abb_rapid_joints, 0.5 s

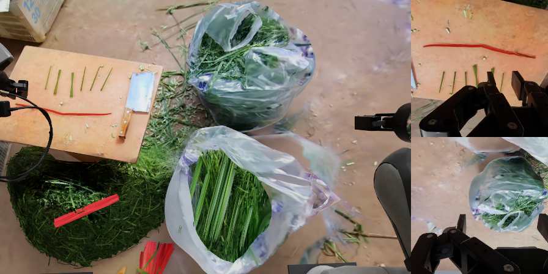R joints -3 -63 -7 -160 -2 126 -7, 351 -433 791, 48 2 -88, -2 100 1, 88. L joints -5 -6 14 -137 -1 144 12, 539 466 634, 24 1 -97, 2 100 1, 27. Camera 38 -48 1460, 39 -1 -92, -3 -100 -1
T_ROB_R: MoveAbsJ [-3.2,-62.8,-6.5,-160.3,-1.8,125.6,-6.9], vmax, fine, tool0;
T_ROB_R: g_MoveTo 87.6;
T_ROB_L: MoveAbsJ [-4.7,-6.3,13.6,-136.8,-0.9,144.4,12.1], vmax, fine, tool0;
T_ROB_L: g_MoveTo 27.2;

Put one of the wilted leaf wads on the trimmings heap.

T_ROB_L: MoveAbsJ [-3.8,25.5,12.6,-106.7,-8.6,135.6,16.8], vmax, fine, tool0;
T_ROB_L: g_MoveTo 27.7;
